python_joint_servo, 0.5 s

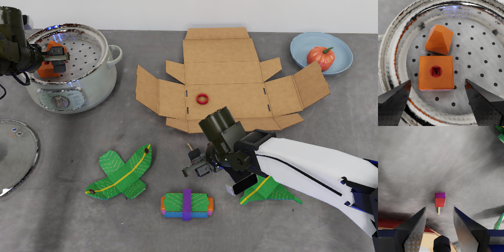R joints 36 105 67 -20 2 -173, 365 -36 41, 40 30 -86, -52 85 5, 34. L joints 6 122 109 -36 0 1, 569 361 142, 63 6 -77, 10 -100 0, 67. Camera 1 9 689, 57 -1 -82, -1 -100 1
right.servo_j([0.631, 1.831, 1.171, -0.343, 0.032, -3.012])
right.gripper.move(0.034)
left.servo_j([0.107, 2.127, 1.910, -0.630, -0.004, 0.013])
left.gripper.move(0.067)

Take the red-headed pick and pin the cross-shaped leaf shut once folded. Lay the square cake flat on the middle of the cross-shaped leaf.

right.servo_j([0.656, 1.899, 1.190, -0.294, 0.095, -2.997])
right.gripper.move(0.028)
left.servo_j([0.105, 2.195, 1.940, -0.581, -0.010, 0.012])
left.gripper.move(0.068)
